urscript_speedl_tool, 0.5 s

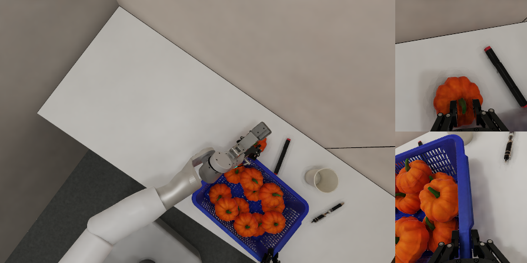R 257 920 -341, 31 60 74, 71 37 -60, 17. L 208 943 30, 60 75 29, 63 -22 -75, 23. Camera 1012, 0 100 8, 100 0 0

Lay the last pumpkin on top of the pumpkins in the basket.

speedl(in_tool([0.000, 0.000, 0.000, 0.00, 0.00, 0.00]), a=5) # right
rq_move(255) # right
speedl(in_tool([0.002, 0.002, 0.006, 0.00, 0.00, 0.01]), a=5) # left
rq_move(255) # left
